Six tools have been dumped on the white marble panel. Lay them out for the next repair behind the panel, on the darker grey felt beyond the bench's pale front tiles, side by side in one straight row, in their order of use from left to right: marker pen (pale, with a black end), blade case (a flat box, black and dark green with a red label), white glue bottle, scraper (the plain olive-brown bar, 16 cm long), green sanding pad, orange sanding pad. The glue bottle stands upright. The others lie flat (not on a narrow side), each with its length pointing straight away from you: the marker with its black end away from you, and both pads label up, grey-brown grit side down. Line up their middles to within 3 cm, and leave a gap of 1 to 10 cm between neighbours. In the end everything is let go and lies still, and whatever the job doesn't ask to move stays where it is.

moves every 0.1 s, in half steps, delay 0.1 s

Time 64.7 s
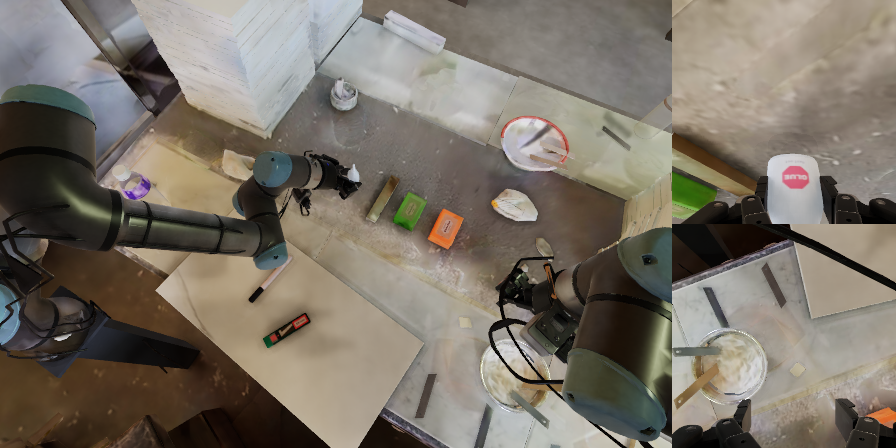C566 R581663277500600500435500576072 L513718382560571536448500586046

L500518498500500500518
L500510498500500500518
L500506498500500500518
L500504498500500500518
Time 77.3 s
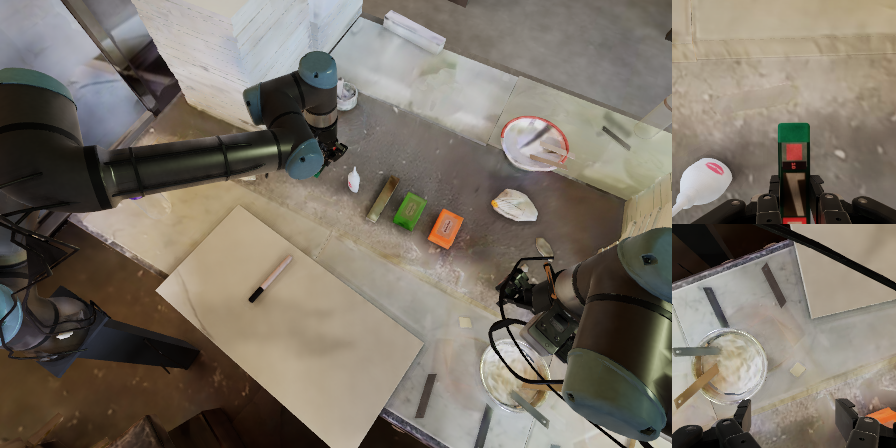C566 R581663277500600500435500576072 L492710392500600500413500549027

L496506509
L499506504
L498506502
L500504500
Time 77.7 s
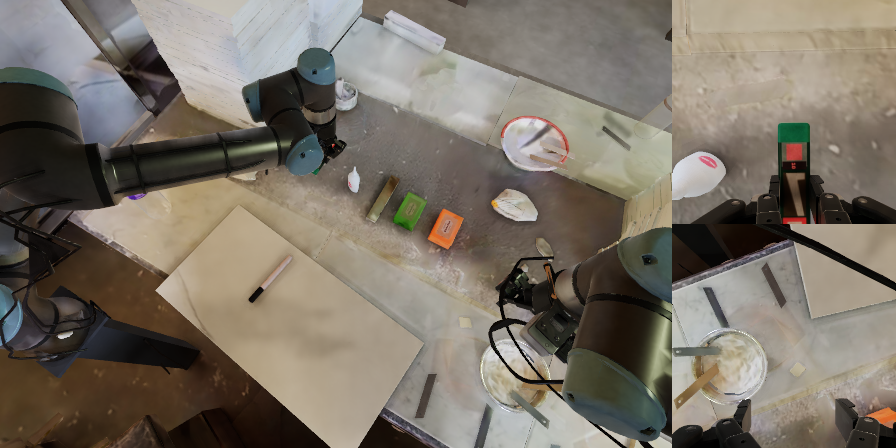C566 R581663277500600500435500576072 L491710394500600500413500549027

L500504500
L500504500
L500504500
L500506500
L498506500
L498506500
L498504500
L498504500
L500516498
L500528498
L500538498
L500546498
L500548500
L500540500
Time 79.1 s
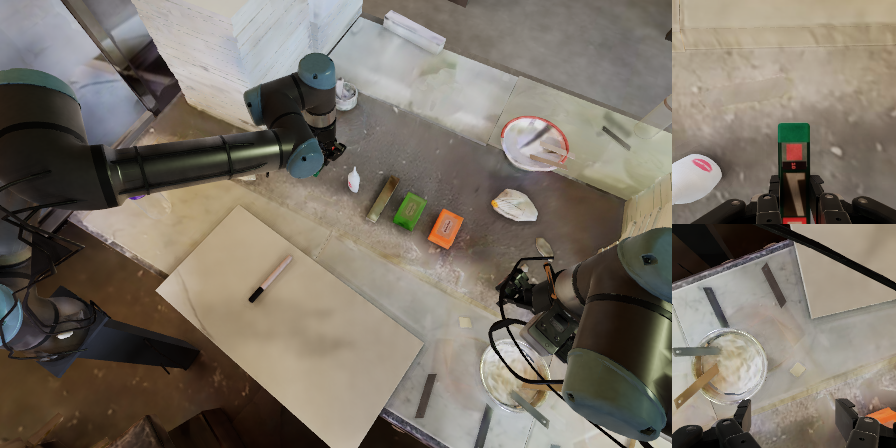C566 R581663277500600500435500576072 L491714394500600500413500549027

L500542500
L500540500
L500542498
L500540498
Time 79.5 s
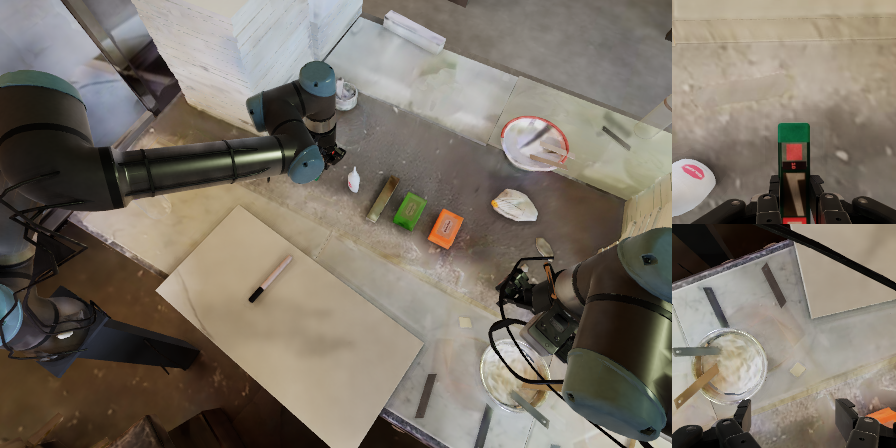C566 R581663277500600500435500576072 L491719394500600500413500549027

L500538498
L500536500
L500534500
L500526500
